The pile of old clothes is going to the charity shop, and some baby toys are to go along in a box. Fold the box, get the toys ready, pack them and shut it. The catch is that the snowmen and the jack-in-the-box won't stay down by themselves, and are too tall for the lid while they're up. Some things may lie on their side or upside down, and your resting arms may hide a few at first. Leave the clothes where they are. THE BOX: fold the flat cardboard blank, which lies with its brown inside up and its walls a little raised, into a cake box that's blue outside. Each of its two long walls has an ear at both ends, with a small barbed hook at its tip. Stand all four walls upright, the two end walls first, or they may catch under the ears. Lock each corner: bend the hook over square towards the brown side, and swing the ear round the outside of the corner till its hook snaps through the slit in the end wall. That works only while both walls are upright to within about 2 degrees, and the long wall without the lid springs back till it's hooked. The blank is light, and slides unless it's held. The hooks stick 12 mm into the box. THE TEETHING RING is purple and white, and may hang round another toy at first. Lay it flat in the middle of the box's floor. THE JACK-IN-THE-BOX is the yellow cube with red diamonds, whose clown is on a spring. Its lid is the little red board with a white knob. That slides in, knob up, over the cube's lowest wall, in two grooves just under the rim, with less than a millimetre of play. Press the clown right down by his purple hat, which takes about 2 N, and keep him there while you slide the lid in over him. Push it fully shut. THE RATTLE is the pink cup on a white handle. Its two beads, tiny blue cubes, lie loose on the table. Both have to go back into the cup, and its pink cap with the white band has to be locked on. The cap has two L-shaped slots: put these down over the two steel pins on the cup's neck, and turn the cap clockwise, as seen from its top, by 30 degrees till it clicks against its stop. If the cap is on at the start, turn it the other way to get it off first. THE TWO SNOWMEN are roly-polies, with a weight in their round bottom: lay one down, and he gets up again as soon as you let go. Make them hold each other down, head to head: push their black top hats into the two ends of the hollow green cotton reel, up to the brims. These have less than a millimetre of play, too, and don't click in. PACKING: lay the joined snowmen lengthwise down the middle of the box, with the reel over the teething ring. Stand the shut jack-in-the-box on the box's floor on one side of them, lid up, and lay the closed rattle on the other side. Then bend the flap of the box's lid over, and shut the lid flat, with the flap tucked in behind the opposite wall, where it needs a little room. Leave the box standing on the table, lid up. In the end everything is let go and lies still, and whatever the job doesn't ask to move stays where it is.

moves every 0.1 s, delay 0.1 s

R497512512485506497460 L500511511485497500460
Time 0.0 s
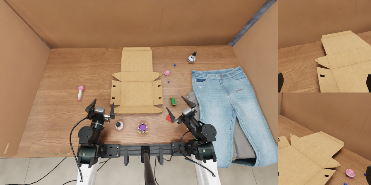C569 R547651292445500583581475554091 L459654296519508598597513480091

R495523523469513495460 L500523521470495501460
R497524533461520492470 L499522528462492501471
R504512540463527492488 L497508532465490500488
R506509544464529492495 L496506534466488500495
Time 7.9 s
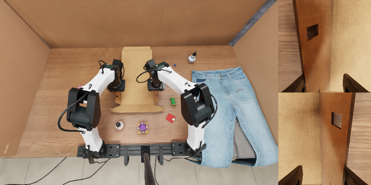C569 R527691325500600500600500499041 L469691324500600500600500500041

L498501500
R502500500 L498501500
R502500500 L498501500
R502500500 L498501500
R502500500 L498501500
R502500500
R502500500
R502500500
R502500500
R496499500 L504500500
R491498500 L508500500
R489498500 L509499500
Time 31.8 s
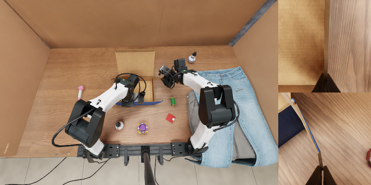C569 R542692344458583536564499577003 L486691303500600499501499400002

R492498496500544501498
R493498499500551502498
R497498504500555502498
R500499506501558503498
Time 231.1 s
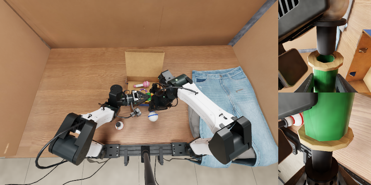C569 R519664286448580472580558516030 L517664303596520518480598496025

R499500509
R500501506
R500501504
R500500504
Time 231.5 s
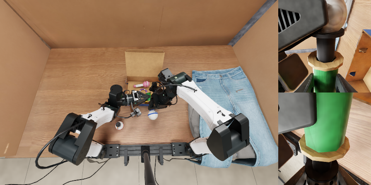C569 R518664287448580472580558516030 L517664303596520518480598496025

R500500504
R500500504
R500500503
R500500502
hold
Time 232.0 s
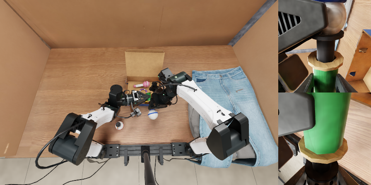C569 R519664287448580472580558516030 L517664303596520518480598496025

hold
hold
hold
R499500505
R498500508
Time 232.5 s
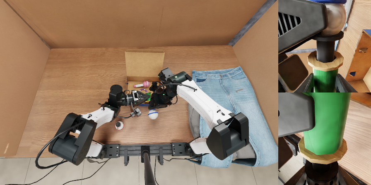C569 R519664288448580472580558516030 L517664303596520518480598496025

R498500508
R499500506
R499500506
R498500507
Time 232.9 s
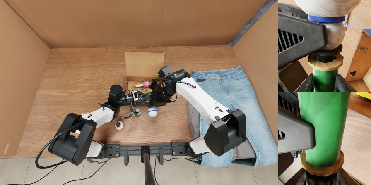C569 R518664291447580472580558516030 L517664303596520518480598496025

R498500507
R498500507499500499490
R499500505
R499500504
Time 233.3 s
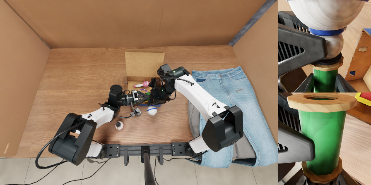C569 R518664293448580471580558515030 L516664304596521519480598496025

L501499498
L501499498
L501499498
L501499498
L501499498
L501500498
L500500498
L500499498
L500500498
L501500498
L501500498
hold
R500500500501500500529
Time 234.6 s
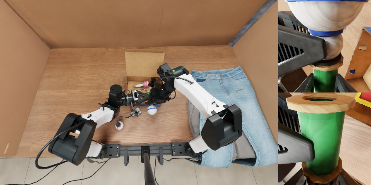C569 R517664294448580471580558515030 L516664304596521520480598496025

R500500500501500500529
R501501499500500499517
R502502497
R502502497
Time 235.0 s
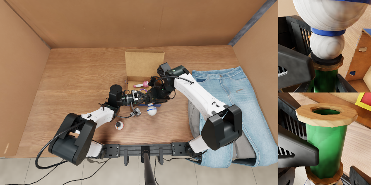C569 R517664294447580472580558516057 L516664303596520518480598496025

R502502497
R511489502
R520476506
R530474511505498502500
R536480511510495505500
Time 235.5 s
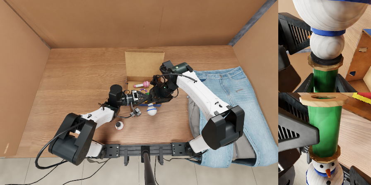C569 R522658296447580471580558513057 L516664303596520518480598496025

R544492502513491508500
R548495497519488512500
R539501488519487512500 L497500503479495496490
R527507482516486512500 L495501504458491492490
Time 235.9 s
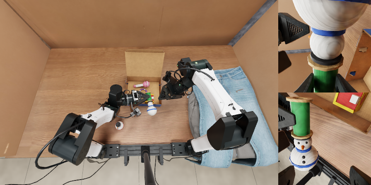C569 R538656297442579480575562525057 L516663303596520518481598493025

R512511481513487511500 L495501504441488488490
R505513482512489510500 L493500505433486486490
R499513482511491510500 L492501506428485486490
R496513481510492510500 L492501507426485486490
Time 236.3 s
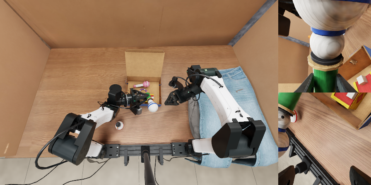C569 R541660292437575483565564540057 L515664304596520519496578438025

R491514481511492510500 L493500507426485485490
R487515480511492511500 L493497508428485484490
R476515476513490513500 L493496509428485484490
R466516473515488516500 L493497509428485484490
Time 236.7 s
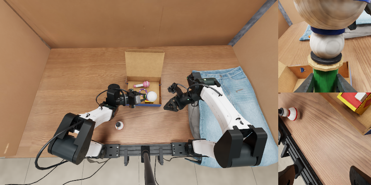C569 R538666289431572489556562555057 L513664305596521519516516403025

R457516468516487518500 L494497510428485485490
R455516466514487519500 L494498510428486485490
R454516464511488518500 L493497510429486485490
R454518465508489517500 L493497510430485485490
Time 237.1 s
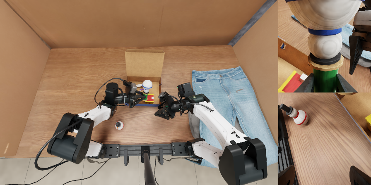C569 R522672284420559496533549581057 L511664306596522519528443422025

R455520466507488517500 L494497510431485485490
R457523468507488517500 L494497510432486485490
R457527471507487516500 L495497510445489488490
R458534472506486514500 L495497509458491491490
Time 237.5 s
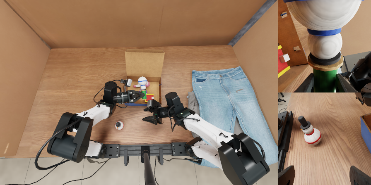C569 R504674279407537496506526596057 L509664307596522519525405483025

R460536476507486512500 L497496508476495494490
R461537478509486511500 L498496508490497497490
R467531480508488508500 L499496508
R470522485507491507500 L499496508
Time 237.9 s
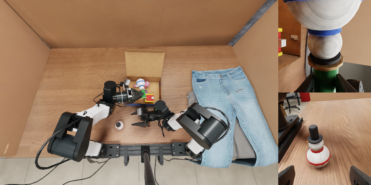C569 R488683273404522484486508599057 L509664307596522518521403508025

R477510492506494506500 L499496508504500500490
R484509495504497503500 L499496508505500500490
R493507497 L499497506505500500490
R497506498 L499499503504500500490
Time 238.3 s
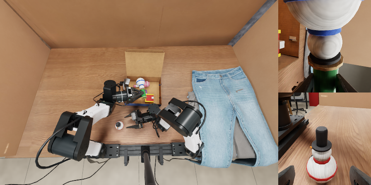C569 R482684271404516479479499598057 L509664309596522519520402507025

R499505500 L499499502503500500490
R499505500
R500505500
R500505500
